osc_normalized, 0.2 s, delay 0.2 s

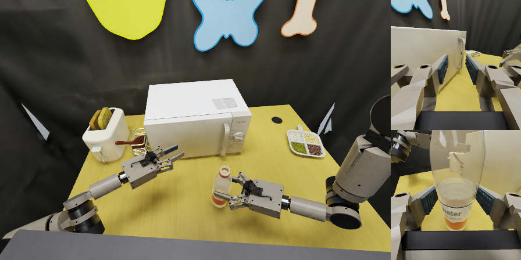R 339 -53 151, 37 88 -31, 92 -39 0, 56. L 436 98 200, 64 -76 -11, -77 -64 0, 31. Base. Head 3 45. Camera 75 7 673, 70 5 -71, 6 -100 -2

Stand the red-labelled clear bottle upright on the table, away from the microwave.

[0.002, 0.003, -0.021, 0.000, 0.000, 0.000, 0.58, 0.000, 0.000, 0.000, 0.000, 0.000, 0.000, 0.15, 0.000, 0.000, 0.000, 0.000, 0.000]
